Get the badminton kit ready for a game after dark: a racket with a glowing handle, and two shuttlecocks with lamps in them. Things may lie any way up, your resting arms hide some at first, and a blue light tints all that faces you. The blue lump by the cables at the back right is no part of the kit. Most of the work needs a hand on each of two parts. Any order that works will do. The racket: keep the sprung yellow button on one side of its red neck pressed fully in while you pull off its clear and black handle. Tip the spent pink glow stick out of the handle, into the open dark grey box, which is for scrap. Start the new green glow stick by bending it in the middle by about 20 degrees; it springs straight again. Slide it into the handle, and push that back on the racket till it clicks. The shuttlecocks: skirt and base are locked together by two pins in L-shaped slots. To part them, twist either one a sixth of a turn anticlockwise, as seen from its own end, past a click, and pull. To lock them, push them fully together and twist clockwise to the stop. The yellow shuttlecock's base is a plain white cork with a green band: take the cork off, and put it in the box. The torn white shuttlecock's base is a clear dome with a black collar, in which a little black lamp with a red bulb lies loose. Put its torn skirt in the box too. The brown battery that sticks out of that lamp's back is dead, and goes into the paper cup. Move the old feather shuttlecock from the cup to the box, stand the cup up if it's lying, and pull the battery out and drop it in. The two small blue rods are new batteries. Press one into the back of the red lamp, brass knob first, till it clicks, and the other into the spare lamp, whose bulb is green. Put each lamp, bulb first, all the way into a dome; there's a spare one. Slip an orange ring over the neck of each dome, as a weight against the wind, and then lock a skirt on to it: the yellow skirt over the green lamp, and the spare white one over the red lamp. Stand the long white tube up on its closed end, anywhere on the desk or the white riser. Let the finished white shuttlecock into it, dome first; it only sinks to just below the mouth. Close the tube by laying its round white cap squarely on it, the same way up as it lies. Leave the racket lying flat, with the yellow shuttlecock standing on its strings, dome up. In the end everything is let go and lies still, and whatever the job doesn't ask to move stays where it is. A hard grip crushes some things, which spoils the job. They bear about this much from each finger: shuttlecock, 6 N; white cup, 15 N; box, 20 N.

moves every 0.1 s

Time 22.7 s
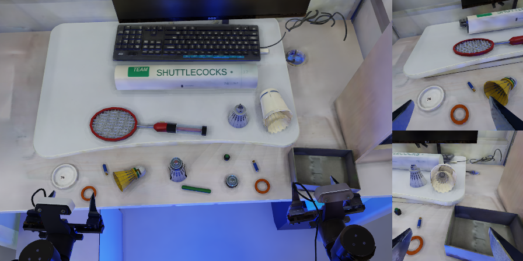C564 R564698311485524596599499515088 L426702305501527596600507497088

L504500505498504502500
L509500510497508504500
L521493522495520508487
L530488533493529512487
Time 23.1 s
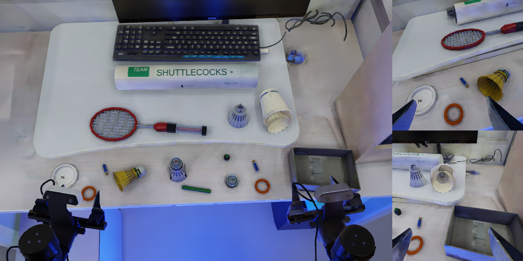C564 R564698311485524596599499515088 L430705310514539591598510481080

L541486544491540515479
L547488549489546518485
L550492548487549519482
L550497543485549519488
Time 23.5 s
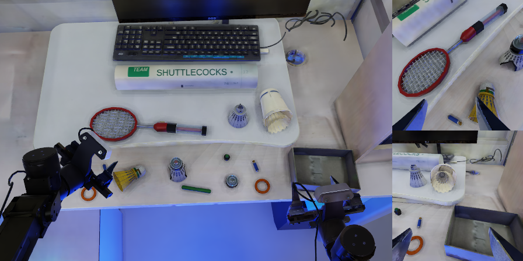C564 R564698311485524596599499515088 L445701331548560563569518430055

L549500539483549520494
L547501536481549520500
L541501527482544517500
L534501519483539515500
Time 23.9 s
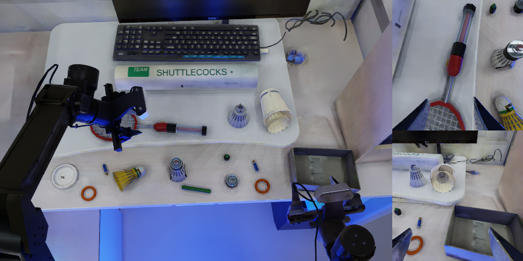C564 R564698311485524596599499515088 L462700351556581516515510402052

L521500507487528511500
L512501498490519508500
L504498494494509504500
L501498492497504501500
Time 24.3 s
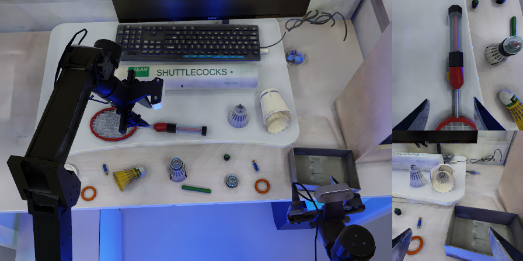C564 R564698311485524596599499515088 L466701354550586497494500400052

L500497493
L500497495
L500496496
L500496496
L500496496
L500497496
L500497496
L500496496
L500496496
L500496496
L500496496
L500496496
L500497496
L503501496
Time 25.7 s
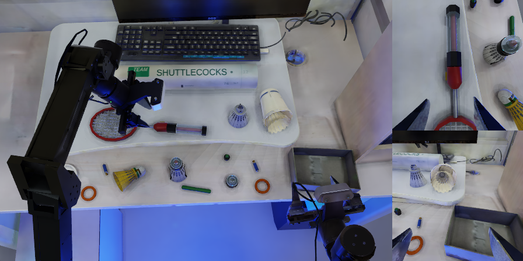C564 R564698311485524596599499515088 L466701353550586496493500400052

L506506496
L512515496499502500500
L517521497
L516519498
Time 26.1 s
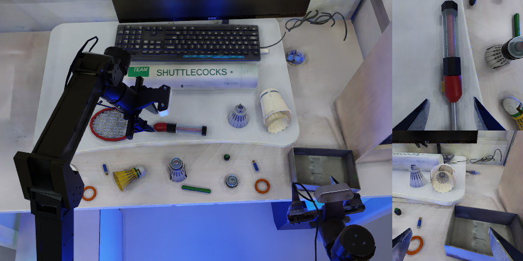C564 R564698311485524596599499515088 L470708353550587495491500400052

L512517498
L507511498
L506507498
L505503497
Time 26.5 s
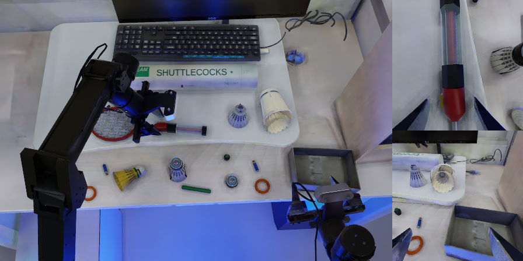C564 R564698311485524596599499515088 L473712353550587496491500400052

L503501497
L501499497
L501498497
L501498497
L501498497
L501498497
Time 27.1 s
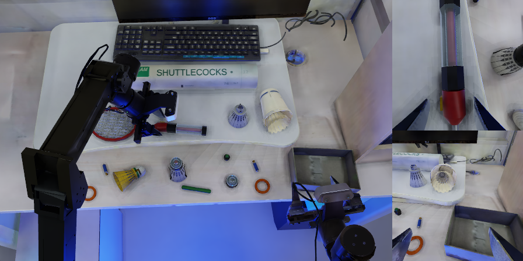C564 R564698311485524596599499515088 L473713353550587495491500400052

L501498497
L500499497
L500499498
hold
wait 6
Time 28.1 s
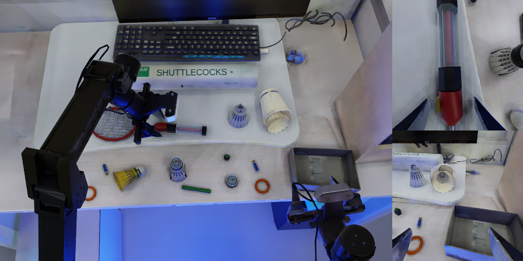C564 R564698311485524596599499515088 L473713352550587494491499400052

hold
hold
L501499500500500500460
L500499500500500501460
L500500500500500501464
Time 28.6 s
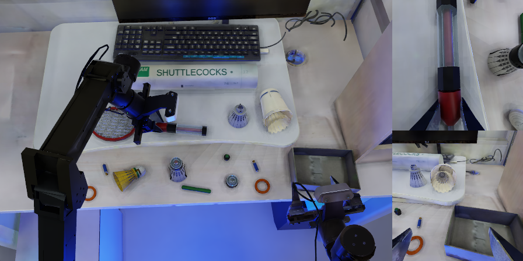C564 R564698311485524596599499515088 L473713352550587494491498400024

L500500501501500500478
L500500502501500500478
L501500502501500500478
hold
L501499502
L501500502
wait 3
L500499502
L500499502
hold
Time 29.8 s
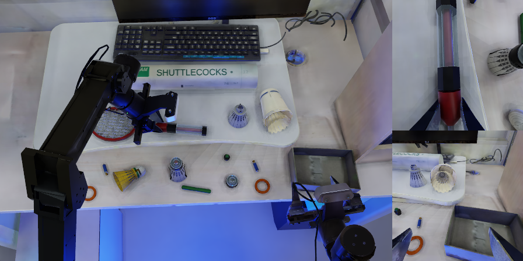C564 R564698311485524596599499515088 L473713352550587494491498400024

R494497500497497502495 L500493501
R489493501494493504495 L500487501
R474481501488484509484 L509478494504505499490
R461473501483477513486 L517471488508510497490
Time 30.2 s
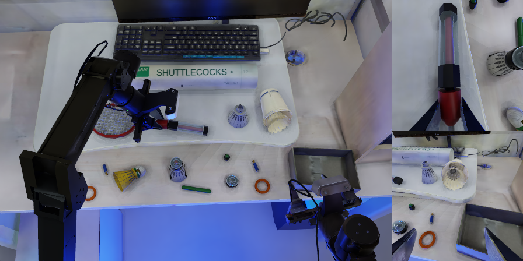C564 R557695312471534589596508528075 L475707352550586496488502401024

R448467500476469518483 L537467477518521492490
R441465499471465520489 L552468468525529487490
R446470498474469518495 L562470466530534484490
R455479497478475515500 L563469469532535483490
